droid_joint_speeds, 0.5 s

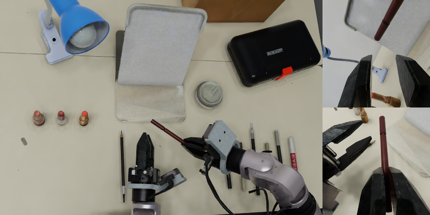R joints -41 -45 16 -23 59 68 12, 298 -33 123, 40 69 -61, 83 -55 -8, 7. L joints -40 28 -76 -19 -9 63 69, 310 52 102, 100 -4 8, 6 -39 -92, 28. Camera 142 206 874, 29 -23 -93, -2 -97 23

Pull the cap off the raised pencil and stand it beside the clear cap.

[0.00, 0.00, 0.00, 0.00, 0.00, 0.00, 0.00, 1.00, -0.20, 0.05, -0.27, 0.01, 0.13, 0.27, 0.00, 0.66]
